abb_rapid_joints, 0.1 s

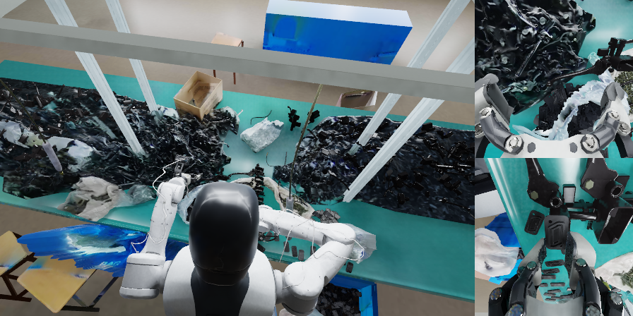R joints -19 -44 -6 -114 -31 -5 78, 288 -148 77, 0 0 -100, 98 -17 0, 25. L joints 70 -76 -85 -105 73 1 -61, 554 243 223, 79 -12 -60, -15 -99 0, 120. Camera -102 -49 1362, 56 3 -83, 7 -100 1
T_ROB_R: MoveAbsJ [-18.7,-44.0,-6.3,-114.2,-31.0,-5.2,77.7], vmax, fine, tool0;
T_ROB_R: g_MoveTo 24.8;
T_ROB_L: MoveAbsJ [70.1,-76.2,-84.5,-105.2,72.5,0.6,-61.1], vmax, fine, tool0;
T_ROB_L: g_MoveTo 120.2;

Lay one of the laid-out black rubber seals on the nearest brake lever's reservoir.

T_ROB_R: MoveAbsJ [-17.8,-44.1,-7.2,-114.0,-30.7,-5.1,77.3], vmax, fine, tool0;
T_ROB_R: g_MoveTo 14.1;
